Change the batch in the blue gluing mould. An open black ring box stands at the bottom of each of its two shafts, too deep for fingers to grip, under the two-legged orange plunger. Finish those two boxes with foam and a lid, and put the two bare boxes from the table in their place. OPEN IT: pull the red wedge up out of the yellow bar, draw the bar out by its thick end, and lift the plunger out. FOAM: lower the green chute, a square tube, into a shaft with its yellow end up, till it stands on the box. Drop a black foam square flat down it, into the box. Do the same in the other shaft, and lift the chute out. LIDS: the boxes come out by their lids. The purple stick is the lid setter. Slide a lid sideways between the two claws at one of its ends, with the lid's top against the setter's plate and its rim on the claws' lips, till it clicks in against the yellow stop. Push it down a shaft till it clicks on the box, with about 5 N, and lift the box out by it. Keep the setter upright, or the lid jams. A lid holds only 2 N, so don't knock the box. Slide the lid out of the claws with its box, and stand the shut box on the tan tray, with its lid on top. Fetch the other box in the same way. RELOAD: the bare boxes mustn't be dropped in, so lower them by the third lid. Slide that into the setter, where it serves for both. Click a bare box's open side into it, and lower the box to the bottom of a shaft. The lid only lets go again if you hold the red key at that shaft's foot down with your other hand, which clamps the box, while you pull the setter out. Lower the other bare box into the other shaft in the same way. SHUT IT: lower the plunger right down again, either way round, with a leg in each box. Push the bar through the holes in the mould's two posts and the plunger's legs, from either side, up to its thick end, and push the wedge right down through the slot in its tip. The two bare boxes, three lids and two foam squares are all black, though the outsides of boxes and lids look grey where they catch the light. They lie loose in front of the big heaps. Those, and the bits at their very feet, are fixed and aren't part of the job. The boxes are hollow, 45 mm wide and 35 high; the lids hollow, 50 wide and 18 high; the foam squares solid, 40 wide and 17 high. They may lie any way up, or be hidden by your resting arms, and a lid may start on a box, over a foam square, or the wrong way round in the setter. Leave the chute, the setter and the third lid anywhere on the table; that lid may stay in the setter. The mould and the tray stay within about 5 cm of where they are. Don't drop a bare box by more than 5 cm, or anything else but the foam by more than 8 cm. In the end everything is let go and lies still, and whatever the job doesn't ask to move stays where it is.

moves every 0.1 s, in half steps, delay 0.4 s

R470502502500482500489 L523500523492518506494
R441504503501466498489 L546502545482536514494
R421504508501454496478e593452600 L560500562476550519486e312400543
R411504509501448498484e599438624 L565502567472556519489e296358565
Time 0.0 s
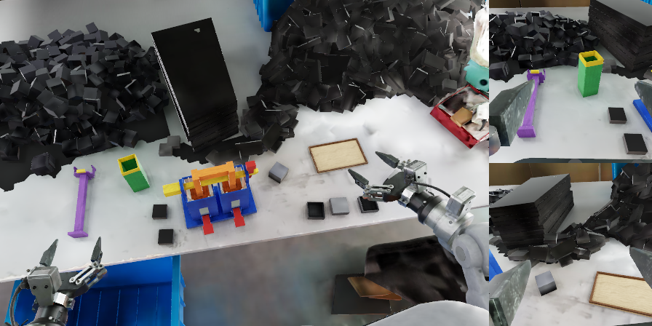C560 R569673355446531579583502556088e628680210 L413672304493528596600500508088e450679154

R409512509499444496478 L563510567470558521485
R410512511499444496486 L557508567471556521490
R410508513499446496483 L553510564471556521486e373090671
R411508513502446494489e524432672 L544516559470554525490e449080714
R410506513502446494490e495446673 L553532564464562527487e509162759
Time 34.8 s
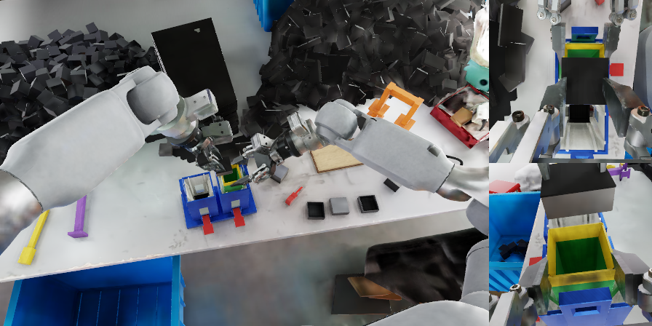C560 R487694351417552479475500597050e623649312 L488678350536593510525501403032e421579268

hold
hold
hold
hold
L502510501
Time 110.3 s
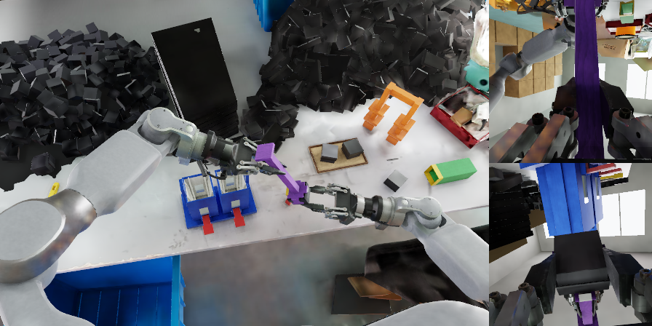C560 R536703342401499517483498401043e646671251 L523672347594529483518502598018e420617280

R500498500501500502526
R500502500500500500521
R502506499499498498506 L499496504
R538506491 L481486507501498502490
R570504488 L462474510501496504490
R559512489485506502494 L453436514501490513490
R527516491470510504494e510486470 L459408514499484518490
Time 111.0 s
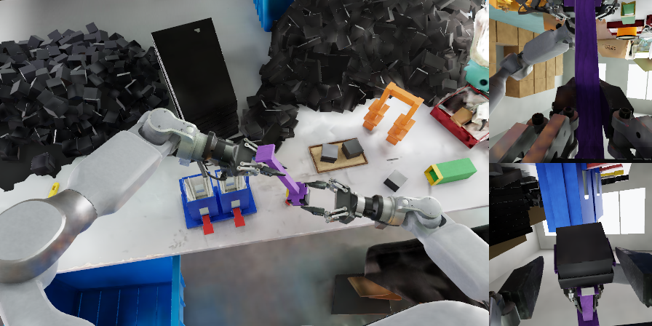C560 R536702342401498517483498401067e646671251 L523672346594529482518502598018e420617279

R487518486447516511483 L461382512503482521490
R464514486432520515486 L458380509502480523490
R452516477423520517478 L447398511502476530490e490380437
R450516476421520518485 L443418514501474535490e500384438
R449514476421522518479 L436472514500472537490
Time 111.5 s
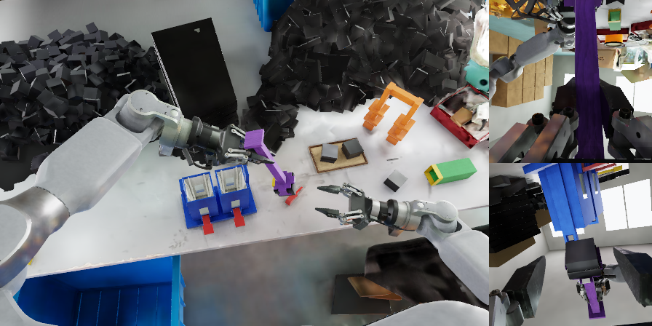C560 R545702341402498519481488403064e649667248 L516662349592537488511504599018e416607275

R448514478423522519485e497500464 L433510517503472536490
R447510475423520519481e492506469 L444550508499478529490
R445512475423520519487 L459560506500482523490
R444508477423522519486 L479570503499490512490
R446506479423522519491 L492564498
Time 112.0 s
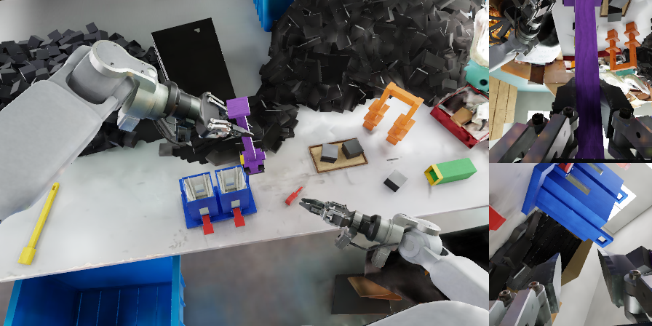C560 R535706340409506542469423444032e648667237 L500642353577563510485503599018e413582260

R443502482424520519492 L499540498
R443500487426522520500 L499514498e504496501
R443500489426522520500 L497496503e504490499
R443502489424522519500 L497498503
R444500491424524519500
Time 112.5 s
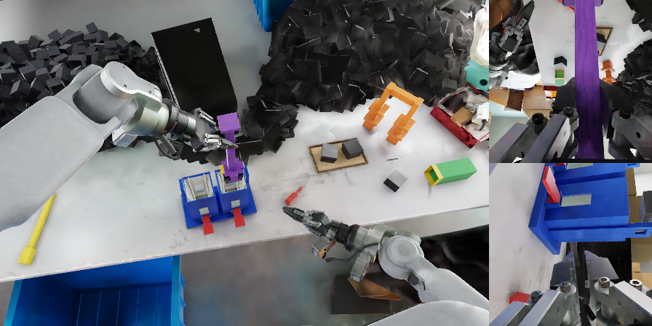C560 R523711336417527549479404517010e643673230 L494656354566573516475501597018e412579257

R446500492426524520500
R444500491426524521500
R446502494424524519500
R449506497431520517500e423550539
R450506501440518517500
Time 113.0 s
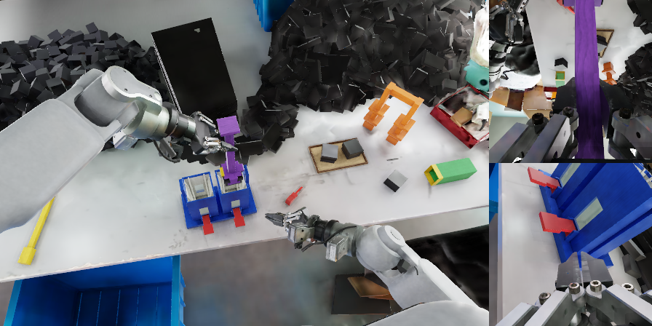C560 R511715333422547540503438579005e631686234 L493657354567573516474502597018e412579257

R453524506462512510500
R454538510484506504500
R472532505494502500500
R488514499
hold
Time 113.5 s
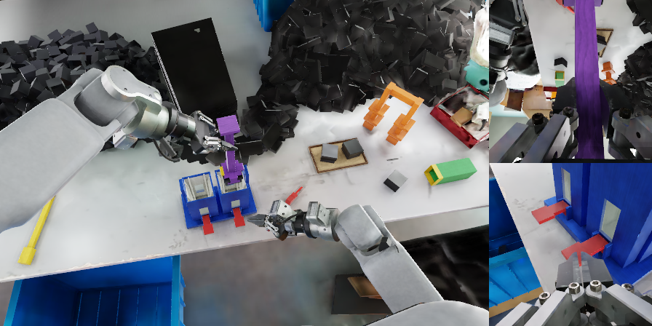C560 R500717331420555524524492597005e614697241 L493657354567573517474501597018e412579257

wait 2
L500522500
L502544501500502500490
L501556496
L501552496
L501542498
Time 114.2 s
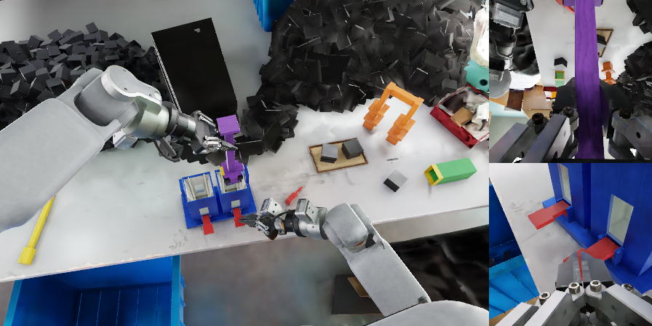C560 R494721332420555522527500596005e608700243 L493657354567573517474501597018e412579258

L502540494
L499552496
L499568496
L500584494
L499588496
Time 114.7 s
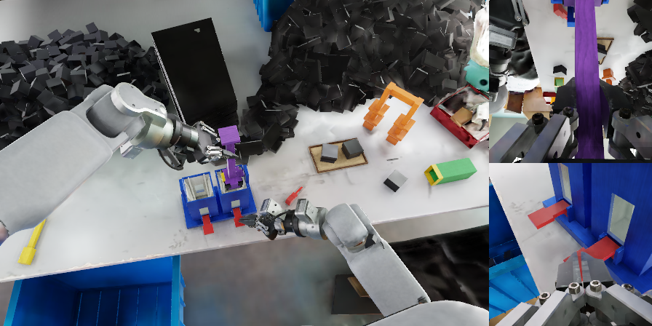C560 R494721332420555522527500596005e608700243 L493668355567573517475501597018e412584261

L499576496e506524522
L499562496e509518519
L499548498
L499542498
R500512500 L499524498
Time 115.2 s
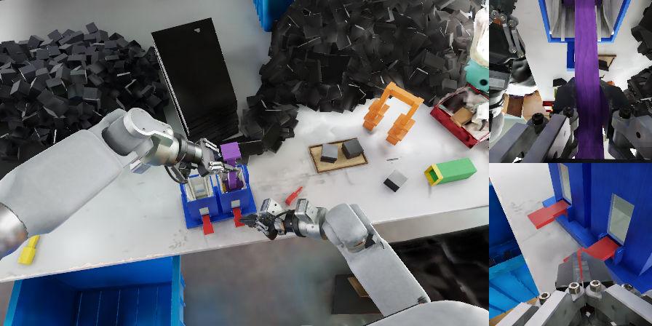C560 R494721332420555522527500596005e608700243 L493685354567573517475501597018e412591264

R500526500 L499510498
R501534498
R501538496
R501524496
R503514495
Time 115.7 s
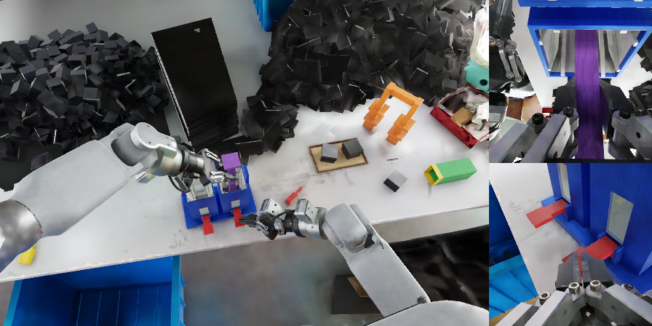C560 R494722332420555523527500596005e608700242 L493694354567573516475501597018e413594268

R503514495
R503514495
R506514493
R506514493
R503514495
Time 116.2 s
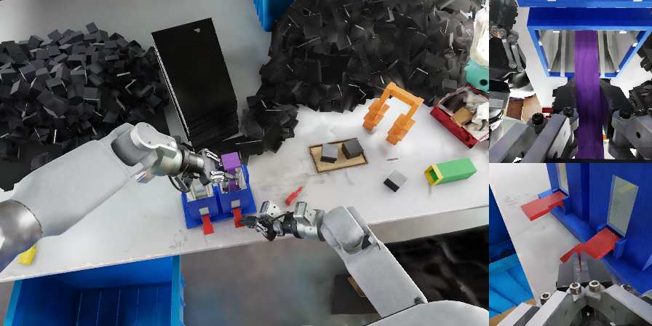C560 R493726333419554523527499596004e608700241 L493694354567573516475501597018e413593267

R503514495
R506514493
R506514493
R503514495
R503514495
R506514493
R506514493 L500478500
R503514495 L500456500
R503514495 L502412501
R506514493 L504382501
R506514493 L506360502
R503514495 L506354502
R530486489 L506374502e517436469
R556458484 L504396507e516446477
R592450498501504498505 L498448508
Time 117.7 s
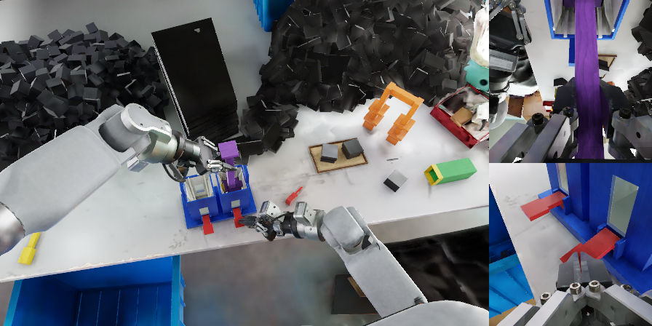C560 R493726333419554523527499596004e608700241 L493677354566573516475502597018e413586263

R609460511502508501505 L498480508
R626484524502512501511 L501496502
R632498531502514501509 L501496502
R638504535501516498514 L501496502
R640506535499516498510
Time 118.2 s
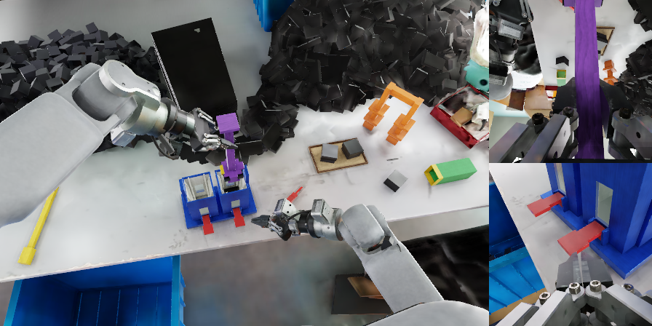C560 R503720331420555523527501596005e614697239 L493655354567573516475502597018e415575257

R638504535500514500514e543462470
R638504535500516500510e542464474
R640508534501516498514
R636506532501514498509
R638504535500514500514
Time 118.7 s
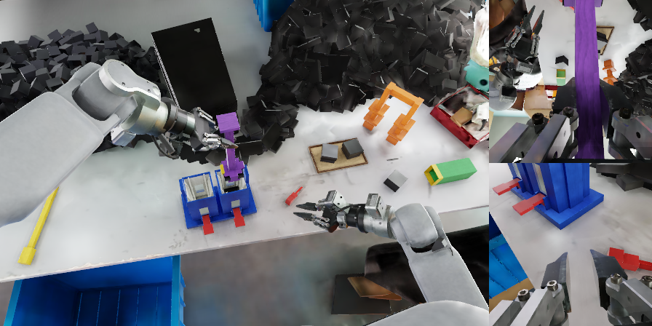C560 R533717339422554532538500592021e624690229 L493654354567573516475501597018e415575257

R638502535500516500510
R638504535500516500514
R636502534500516500509
R637502537500518500512
R637500537500518500508e529474514
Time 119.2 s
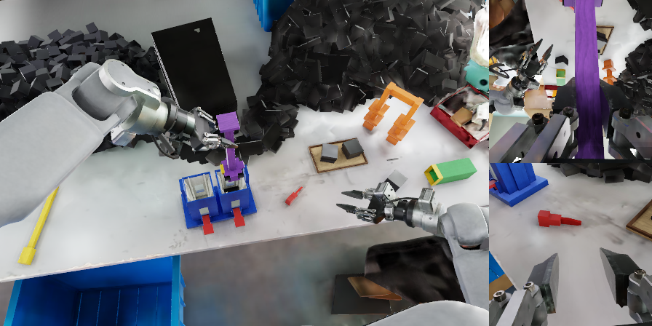C560 R569717348426552543550500587042e632683225 L493654354567573516475501597018e415575257

R634500534500520500510e530474512
R634502532500522500506
R607502525499522502500
R584500520501520502500
R542496513502512501500
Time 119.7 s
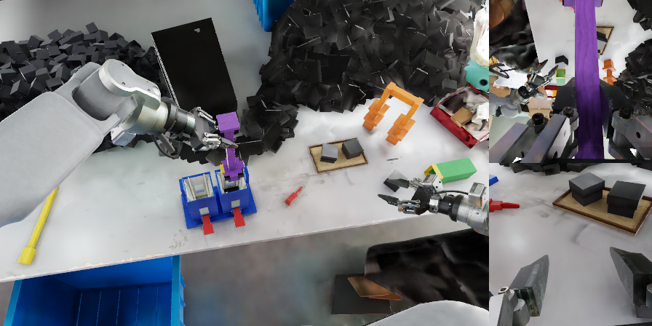C560 R598717357432551552561500579058e636680227 L494654354567573516475501597018e415575257

R515496506
hold
R500496500
R500496500
hold
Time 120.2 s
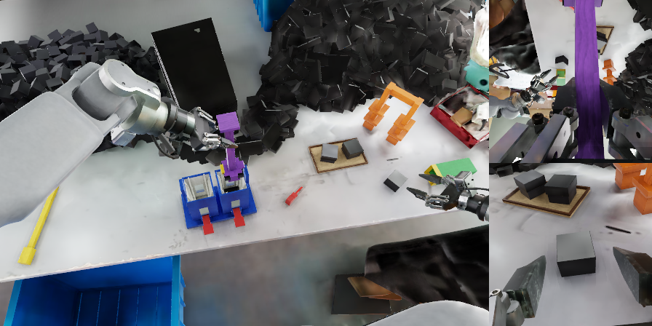C560 R622718362441551563573500568063e638678228 L494654354567573516475501597018e415575257

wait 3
R482524514500498500500
R464548527498496499500
R461552529
R470540525
R486522515500500500468
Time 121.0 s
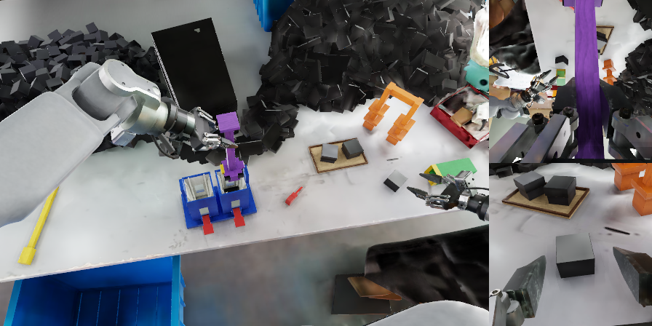C560 R621718363441551563573500568063e638678229 L494654354567573516475501597018e415575257

R496510507500500500468
R501504502500500500476
R501504502500500500489
R501504502500500500489
R502504501500500500489
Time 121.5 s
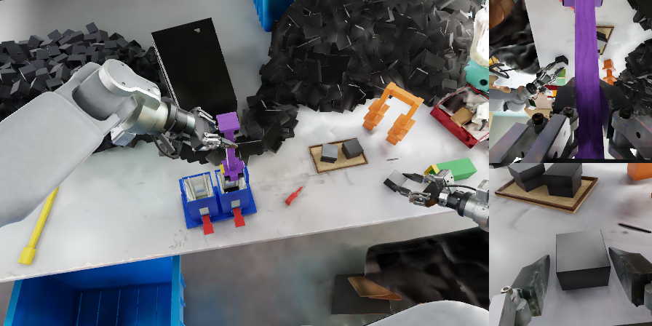C560 R615726368440551561572501570056e636681233 L494654354567573516475501597018e415575257

hold
hold
R499464498502500499490 L503482488502504499490
R495424497505500495490 L506462477505506495490
R473406493527494484490 L518468441510514486490
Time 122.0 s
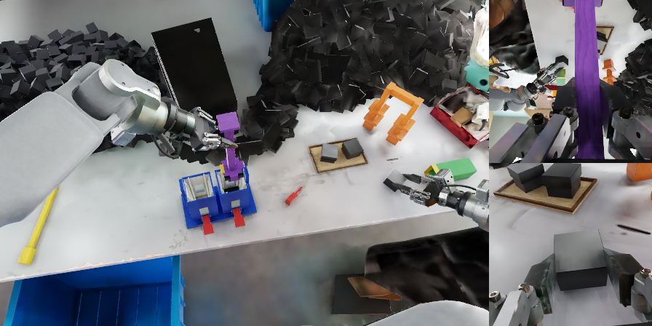C560 R615726368440551562572500570043e636681233 L494654354567573516475501597018e415575257

R452412485548488476490 L528486410513522476490
R436430470560486470490 L533510391516530471490
R432436467565486468490 L533518393520534466490
R430438467567486466490 L519534429518534463490
R432440469567486466490 L505546466518534465490e482578535
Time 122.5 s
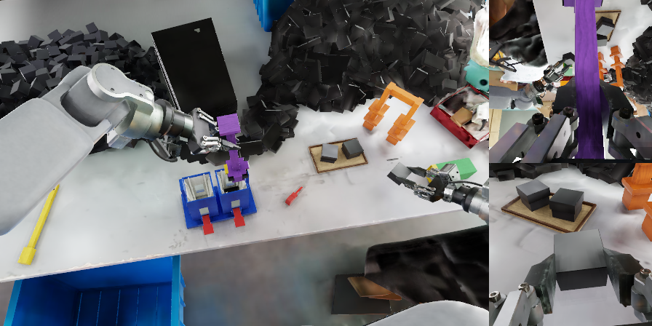C560 R612714368442548566570486570043e635680228 L496648347573567515482497598018e411576252

R430442469567484466490 L492548498516526473490e493576548
R431442471567484468490 L489542511512520478490
R433442474567486468490e444520477 L493522511506510487490
R433442474568486469490e536464473 L495510509
R426452468567484468490 Le488530493
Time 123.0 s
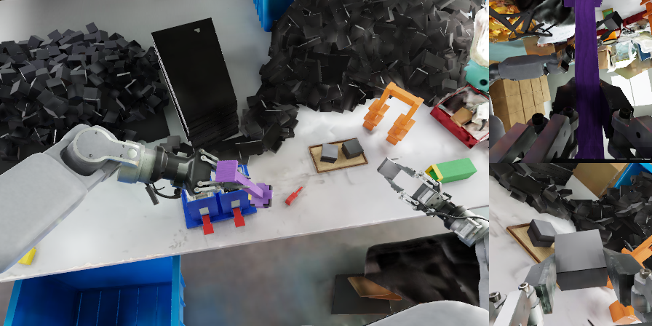C560 R597699361444522580547429552043e622685212 L501654329591541500509480598018e401591249

R414466456571480461490e579446498 Le486536490
R403472451575476458490e536482514
R401472451580476455490e523500529
R407478454582478458490
R411484460579478459490 Le489530493
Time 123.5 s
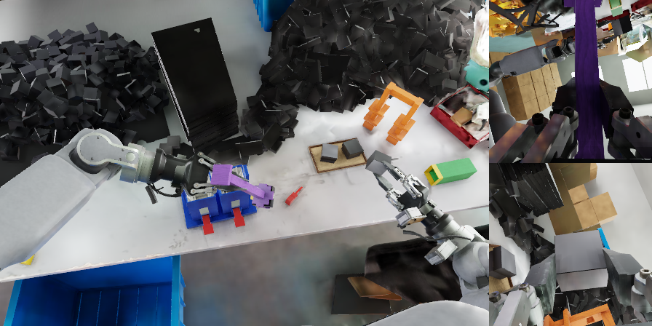C560 R583686356439494579518402506043e620684207 L501659331594535495514476596018e401600254

R423496469572482463490e543496563 Le488534491
R432500476567484466490e544492566
R433512472566482464490
R436510475567484466490
R439508480567486466490
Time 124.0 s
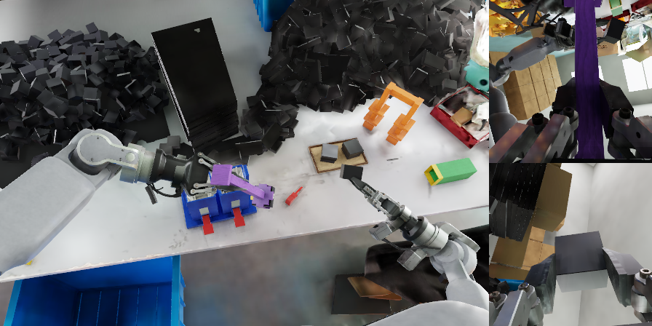C560 R562682346421474556487418444043e626684214 L500659331594535495514476596018e400604253

R437508479567486466490 Le493524494
R438506477567486466490e524492556 Le493526494
R436506477567484466490e529484553
R440504476555486471490
R449498480545488479490
